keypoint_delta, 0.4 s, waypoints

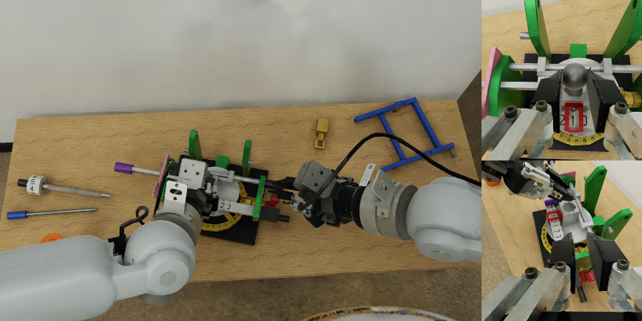R 60 746 284, -69 63 37, 45 -3 89, 17. L -69 835 341, 14 71 69, 98 0 -20, 23. Camera 1214, 0 91 41, 100 0 0

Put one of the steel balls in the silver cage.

R500500500498500496503500504 L500504501477500504523500495
